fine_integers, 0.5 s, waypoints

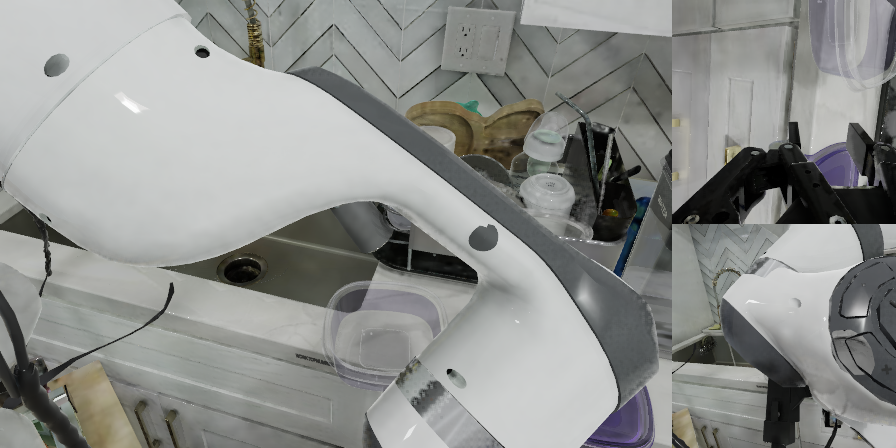R 431 -268 64, 48 56 -68, 51 45 73, 40. Camera 119 -439 569, 48 64 -60, 80 -60 0
43149,-26754,6411,10483,24588,11229,4007

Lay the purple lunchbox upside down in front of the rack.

38764,-21960,6846,7652,20566,15970,4025
